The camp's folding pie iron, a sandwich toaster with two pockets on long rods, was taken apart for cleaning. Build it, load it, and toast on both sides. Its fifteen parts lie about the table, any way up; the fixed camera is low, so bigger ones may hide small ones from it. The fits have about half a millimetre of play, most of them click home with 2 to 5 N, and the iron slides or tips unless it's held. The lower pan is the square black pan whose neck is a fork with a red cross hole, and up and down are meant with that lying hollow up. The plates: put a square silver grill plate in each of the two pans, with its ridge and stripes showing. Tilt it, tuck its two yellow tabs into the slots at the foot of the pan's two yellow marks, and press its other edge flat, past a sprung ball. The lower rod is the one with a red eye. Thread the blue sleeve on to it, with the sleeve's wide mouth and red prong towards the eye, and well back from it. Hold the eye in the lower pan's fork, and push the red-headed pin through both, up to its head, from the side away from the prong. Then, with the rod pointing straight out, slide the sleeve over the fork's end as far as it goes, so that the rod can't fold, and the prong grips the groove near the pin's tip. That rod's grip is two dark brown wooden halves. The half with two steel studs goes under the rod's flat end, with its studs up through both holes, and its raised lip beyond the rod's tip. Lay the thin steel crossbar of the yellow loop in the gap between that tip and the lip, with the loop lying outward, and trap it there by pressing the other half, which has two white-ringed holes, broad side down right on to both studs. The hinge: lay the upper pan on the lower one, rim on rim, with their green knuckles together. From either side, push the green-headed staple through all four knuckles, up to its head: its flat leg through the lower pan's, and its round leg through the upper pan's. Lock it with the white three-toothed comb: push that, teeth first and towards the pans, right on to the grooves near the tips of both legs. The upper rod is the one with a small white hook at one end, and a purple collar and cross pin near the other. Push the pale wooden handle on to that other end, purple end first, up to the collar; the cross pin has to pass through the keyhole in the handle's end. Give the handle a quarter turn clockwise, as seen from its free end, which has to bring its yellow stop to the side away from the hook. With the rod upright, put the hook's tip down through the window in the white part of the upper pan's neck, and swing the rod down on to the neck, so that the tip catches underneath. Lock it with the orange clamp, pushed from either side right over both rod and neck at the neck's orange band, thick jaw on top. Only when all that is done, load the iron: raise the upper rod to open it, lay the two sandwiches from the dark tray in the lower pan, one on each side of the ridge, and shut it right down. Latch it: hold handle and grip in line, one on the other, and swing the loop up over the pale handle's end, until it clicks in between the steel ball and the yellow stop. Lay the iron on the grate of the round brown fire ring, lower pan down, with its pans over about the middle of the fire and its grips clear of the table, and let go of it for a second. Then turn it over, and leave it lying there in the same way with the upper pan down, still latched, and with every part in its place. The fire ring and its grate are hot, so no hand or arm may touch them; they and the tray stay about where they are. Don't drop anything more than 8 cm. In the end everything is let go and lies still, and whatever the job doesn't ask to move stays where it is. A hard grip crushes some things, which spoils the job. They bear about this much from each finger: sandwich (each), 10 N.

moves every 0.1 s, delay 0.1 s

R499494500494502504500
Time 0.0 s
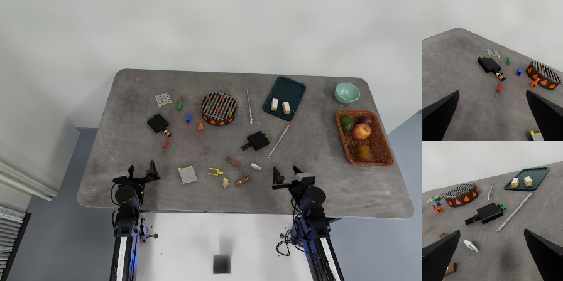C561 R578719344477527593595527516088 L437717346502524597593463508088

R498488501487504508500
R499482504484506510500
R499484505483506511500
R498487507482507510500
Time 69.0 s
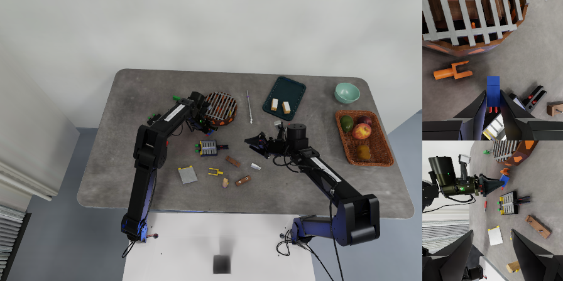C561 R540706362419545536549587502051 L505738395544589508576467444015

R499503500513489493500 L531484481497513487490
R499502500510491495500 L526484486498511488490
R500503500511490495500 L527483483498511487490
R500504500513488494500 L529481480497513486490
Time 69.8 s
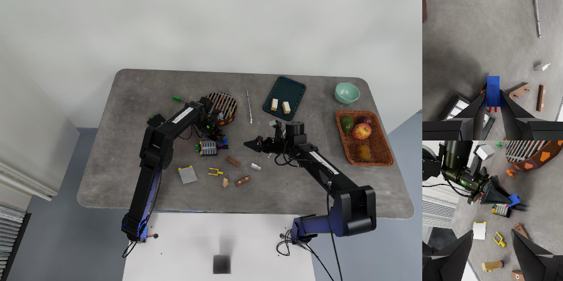C561 R540708363418548530557574535051 L520736379560578482553444436015

R500503499511490496500 L524478481497510485490
R499503500513488495500 L525476478496511484490
R499502500510490496500 L521479483497509486490
R499502499511489497500 L522476481496509485490
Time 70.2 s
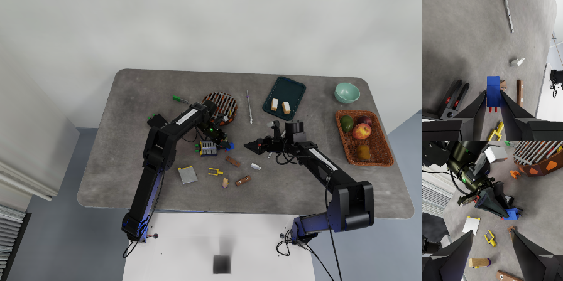C561 R541710363417550527556565552051 L526733371567567469538432437015

R500503499512488496500 L522474480495509483490
R499502499510491497500 L519476484497508485490
R499502499511490497500 L512481492500505490490
R500503499513487497500 L507484501503502493490
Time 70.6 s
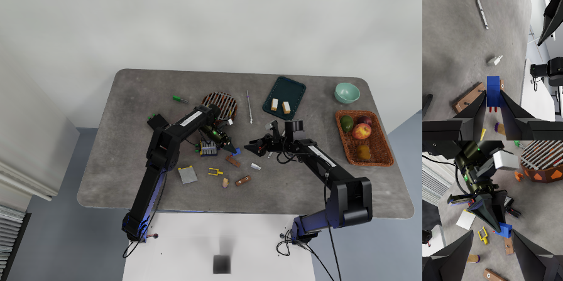C561 R541711364417550524552554566051 L531729364571556458525424440015

R500504499515485496500 L505485503503501494490
R499503498516484496500 L505486504503501494490
R499503499517484497500 L505486504503501494490
R500503499517484498500 L505486503503500494490
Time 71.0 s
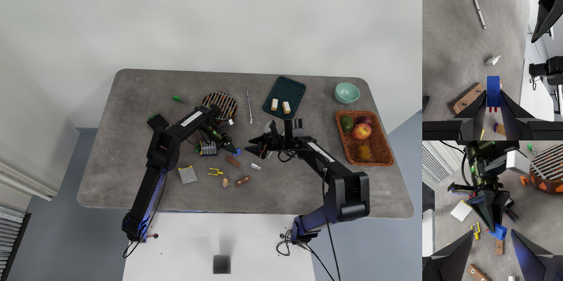C561 R541712364416551519542538582051 L532729363571555457523423440015

R500503498517484498500 L504489502503500496490
R500503498517484498500 L503491502502500498490
R499503498517484499500 L502494501
R499503498517484499500 L501497499
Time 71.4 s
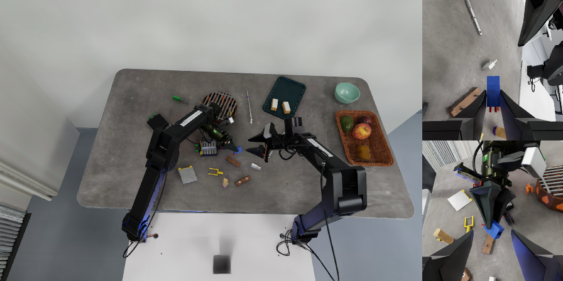C561 R542714365415551515527517595051 L533726364573554458520424438015

R499502498517484500500
R500502498516485500500
R500502498516485501500
R499502498517485501500
